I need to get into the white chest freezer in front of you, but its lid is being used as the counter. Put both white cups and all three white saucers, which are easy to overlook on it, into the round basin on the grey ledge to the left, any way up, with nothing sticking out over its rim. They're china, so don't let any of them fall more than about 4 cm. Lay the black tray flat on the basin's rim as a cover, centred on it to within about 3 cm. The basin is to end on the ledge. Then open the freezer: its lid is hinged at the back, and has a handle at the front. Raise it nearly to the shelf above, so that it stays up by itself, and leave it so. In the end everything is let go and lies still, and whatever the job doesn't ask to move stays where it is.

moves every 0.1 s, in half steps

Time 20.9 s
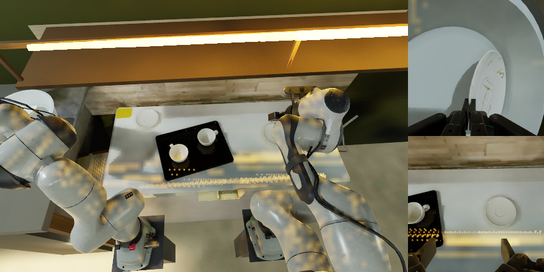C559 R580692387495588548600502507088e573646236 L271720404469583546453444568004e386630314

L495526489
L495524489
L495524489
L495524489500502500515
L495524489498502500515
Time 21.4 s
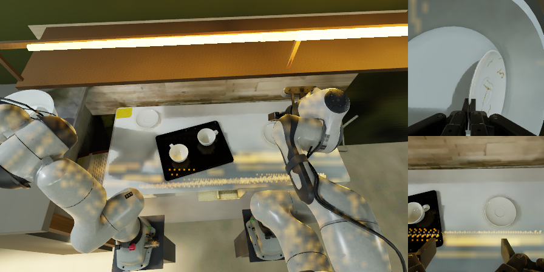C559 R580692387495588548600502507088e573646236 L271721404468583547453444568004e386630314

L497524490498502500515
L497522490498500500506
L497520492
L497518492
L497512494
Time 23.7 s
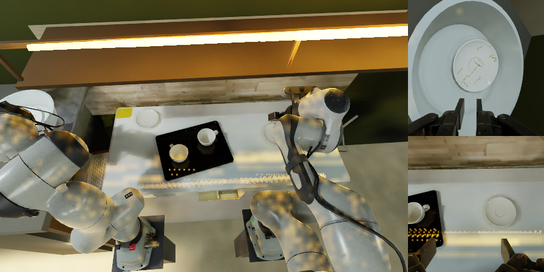C559 R580692387495588548600502507088e573646236 L291701393460575552460435564020e406619294

L596498486514496502500
L596496484514496502500
L598492485516496504500
L608490488517496506500
L592494490514498504500
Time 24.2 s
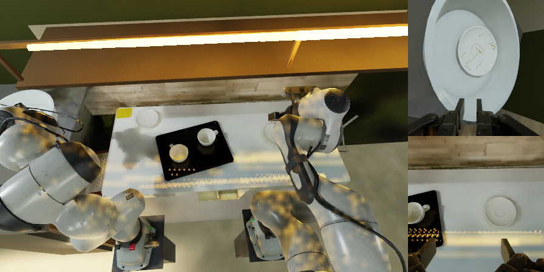C559 R580692387495588548600502507088e573646236 L306701393454569557462427558020e415618287

L594494486514498504500
L596492484515498506500
L602492487515498506500
L590494488514500504500
L582494487512500501500
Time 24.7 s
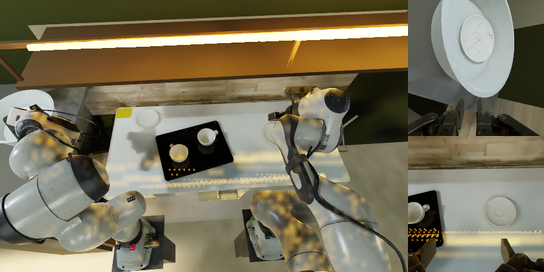C559 R580692387495588548600502507088e573646236 L320700392450562560467421552020e420618280

L570492486512500501500
L564492489512500501500
L559494490510500499500
L553496492510500497500
L545496491508500497500
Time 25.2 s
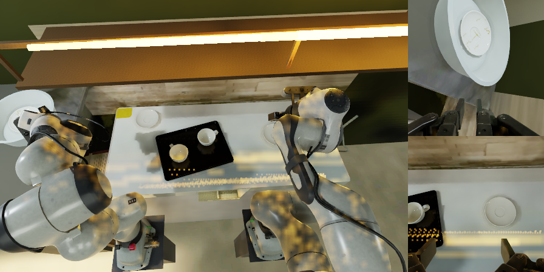C559 R580692387495588548600502507088e573646236 L327699392447557563470418549020e422619275

L543496493509500495500
L541496492509500495500
L541496494511498495500
L541496494511498495500
L537498496509498493500
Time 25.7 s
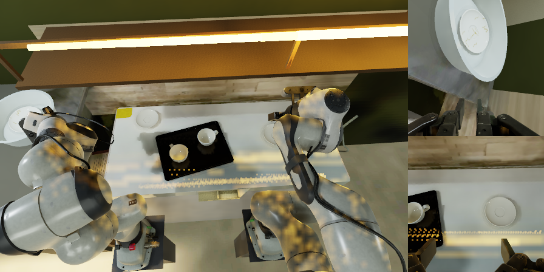C559 R580692387495588548600502507088e573646236 L331699391446555564472417548020e423619274

L529498495507500493500
L525496495507500493500
L521494494507500493500
L521496494507500493500
L521496494507500493500
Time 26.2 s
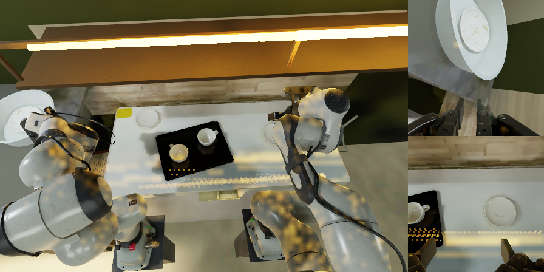C559 R580692387495588548600502507088e573646236 L332699391446554564472416547020e423619273

L519498494505500492500
L513498495505500494500
L506500497
hold
hold
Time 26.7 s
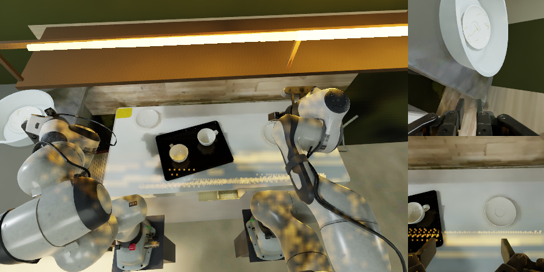C559 R580692387495588548600502507088e573646236 L335699390447554565470416545020e423620270

L498502504
L498502504
L498502504
L498500504
L498500504
L498500504
L498498504
L497502508496502502500e503498512
L498514520490506503500e501496528
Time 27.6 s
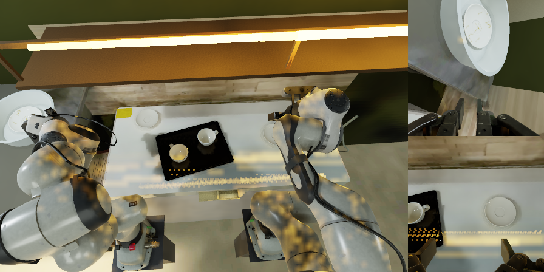C559 R580692387495588548600502507088e573646236 L335699391448555566469416545020e423619270

L500532536479516508500e496492552
L500560554467526510500e487488583
L498592574456536513500e475486618
L500624591446544514500e458490648
L506656607442554512500e441496673
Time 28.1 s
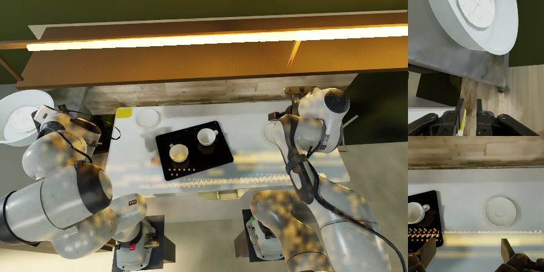C559 R580692387495588548600502507088e573646236 L341710400460566563486427567020e420619281

L518688613441562508500e419510684
L530710612441574502500e393526683
L546722610448580494500e376542679
L563724606457586487500e363560668
L581716602468588478500e351578649
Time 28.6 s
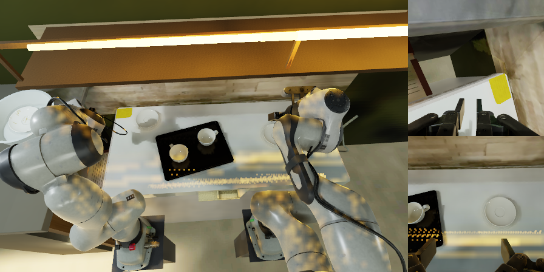C559 R580692387495588548600502507088e573646236 L353747418491587549525454585020e406623308

L596698597481588472500e341592627
L602670594494584465500e340604603
L605638590506578462500e342612581
L601606588517570460500e351614560
L590574582522560460500e361614541
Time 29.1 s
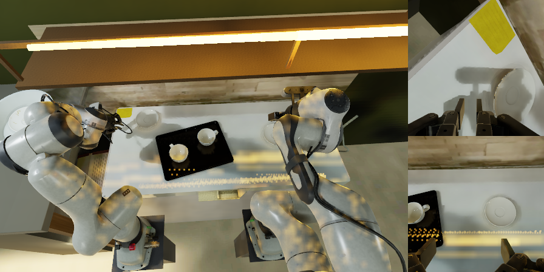C559 R580692387495588548600502507088e573646236 L375774431534586539556449565020e382638325

L574546577528550465500e377608525
L557526569530538469500e394596512
L542512557527528475500e413582503
L525504543520518480500e436562499
L513502530513510487500e456542497
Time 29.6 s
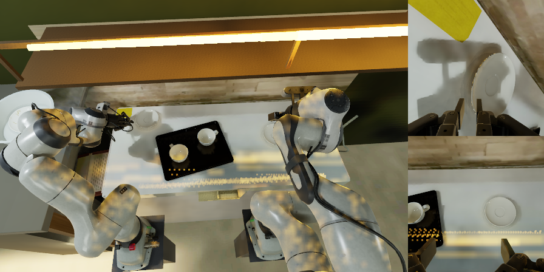C559 R580692387495588548600502507088e573646236 L385778440555573540558432545020e368650328

L504500519509506493500
L503500510507504495500
L503500508504502496500
L501502506504502496500
L501502506
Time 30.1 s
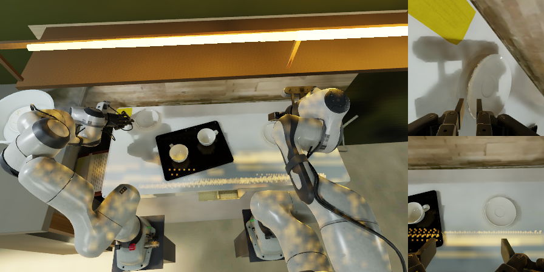C559 R580692387495588548600502507088e573646236 L386778442557572540558431542020e367652328

L500504504
L500506504
L500506504
L500504504
hold
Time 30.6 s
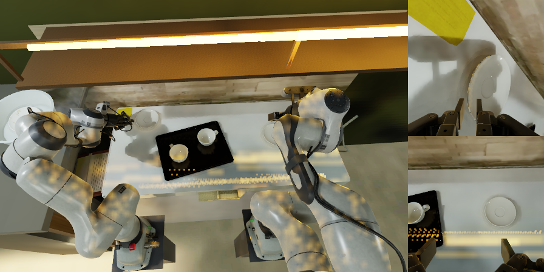C559 R580692387495588548600502507088e573646236 L386778442558570541557429541020e364654328

hold
hold
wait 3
L512514503
L523528509
L535542514
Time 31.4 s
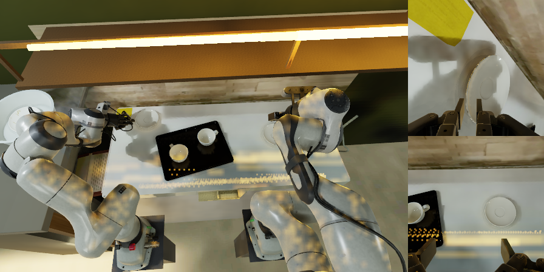C559 R580692387495588548600502507088e573646236 L386779443558570541557429541020e364655328

L544552519
L540552519
L532544520
L522530521
L516520520
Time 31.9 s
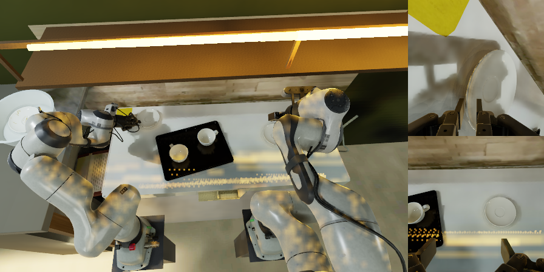C559 R580692387495588548600502507088e573646236 L394785445558570541557429541020e364659333

L510514517500500502480
L508512515500500502480
L503510510500498502480
L501510508498498502493
L500482504498498500493
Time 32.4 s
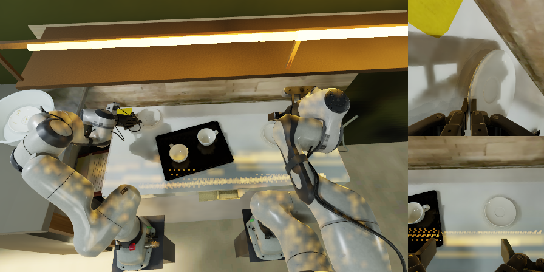C559 R580692387495588548600502507088e573646236 L396786447558570541558429540006e365660334

L500452504498498500494
L500422504
L500398498
L499414490496498500495
L500440480
